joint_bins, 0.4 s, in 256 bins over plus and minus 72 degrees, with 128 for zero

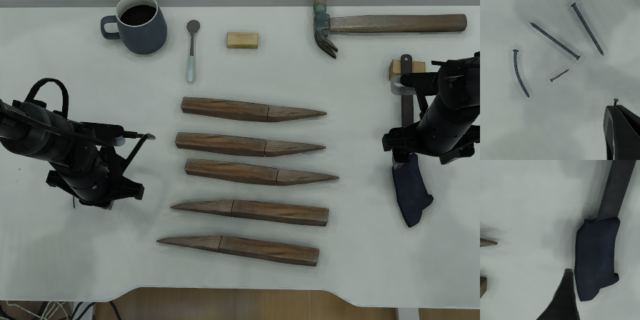R joints 7 123 -59 -1 30 4, 336 -258 89, 1 0 -100, 9 -100 0, 69. L joints -11 121 -47 4 18 -7, 281 242 53, 0 0 -100, -16 -99 0, 1. Camera -5 0 842, 41 3 -91, 0 -100 -3

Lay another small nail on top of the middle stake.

128 128 128 128 128 128 178 107 133 107 130 145 160 0
